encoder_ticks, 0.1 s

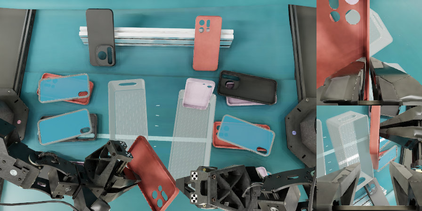R joints 33 -13 16 -28 53 -47, -153 -79 285, 2 69 -73, 0 73 69, 33. L joints -26 -4 25 32 31 -2, -147 30 195, -4 -71 -70, -70 52 -49, 2. Camera -158 -31 790, 28 3 -96, 4 -100 -2
2425,1895,2230,1732,2653,1513,33,1756,1998,2328,2417,2396,2027,2

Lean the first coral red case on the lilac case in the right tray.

2427,1888,2224,1733,2647,1513,34,1752,1991,2322,2424,2390,2015,0
